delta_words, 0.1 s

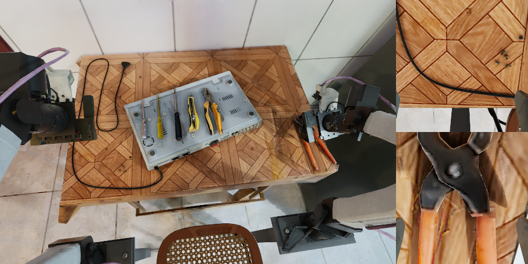R 437 667 354, -14 86 50, 96 -1 29, 85. L -277 507 243, -6 89 46, 99 0 12, 86. Camera 694, 5 89 46, 100 -5 0

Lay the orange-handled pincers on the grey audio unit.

R left 1 down 9 near 3 tipnear 1 open 1 L open 1
